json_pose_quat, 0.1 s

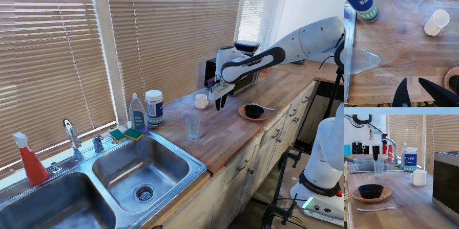R 506 -131 353, -1 -6 -100, -19 -98 6, 35. Camera 200 789 878, 49 -70 -52, -82 -57 -1
{"arm": {"position": [0.506, -0.131, 0.353], "rotation": [0.031, 0.995, -0.097, 0.000], "gripper": 0.035}}

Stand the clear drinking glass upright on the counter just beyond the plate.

{"arm": {"position": [0.551, -0.072, 0.368], "rotation": [0.001, 0.995, -0.101, 0.000], "gripper": 0.037}}
